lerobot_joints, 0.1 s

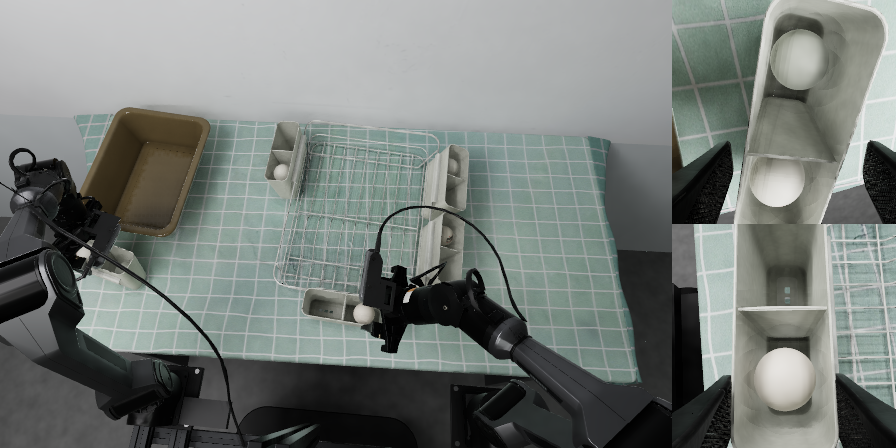R joints 38 72 -34 33 37 -66, 155 -79 120, 6 49 -87, 99 -11 1, 52. L joints 30 105 -68 9 70 118, 245 469 97, -20 5 -98, -98 8 20, 73. Camera -16 -29 908, 40 3 -92, 6 -100 0
{"right_j1.pos": 38.4, "right_j2.pos": 71.9, "right_j3.pos": -34.2, "right_j4.pos": 33.4, "right_j5.pos": 37.2, "right_j6.pos": -66.5, "right_grip.pos": 52, "left_j1.pos": 29.9, "left_j2.pos": 105.0, "left_j3.pos": -68.4, "left_j4.pos": 9.2, "left_j5.pos": 70.1, "left_j6.pos": 118.1, "left_grip.pos": 73}

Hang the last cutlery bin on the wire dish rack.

{"right_j1.pos": 37.0, "right_j2.pos": 73.5, "right_j3.pos": -34.2, "right_j4.pos": 35.6, "right_j5.pos": 35.6, "right_j6.pos": -70.3, "right_grip.pos": 37, "left_j1.pos": 30.1, "left_j2.pos": 106.0, "left_j3.pos": -66.5, "left_j4.pos": 8.7, "left_j5.pos": 67.6, "left_j6.pos": 117.4, "left_grip.pos": 74}
